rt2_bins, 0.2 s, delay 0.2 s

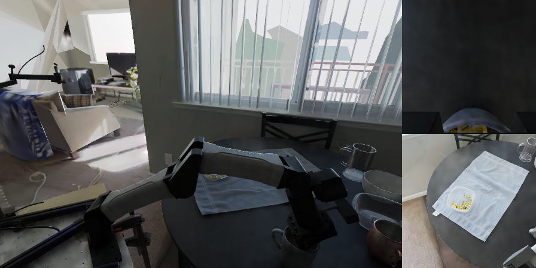R 454 -338 72, 34 -25 -91, -60 -80 0, 20. Camera 7 -527 587, 50 77 -40, 84 -54 0

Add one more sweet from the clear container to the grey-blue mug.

0 129 127 155 120 118 128 189
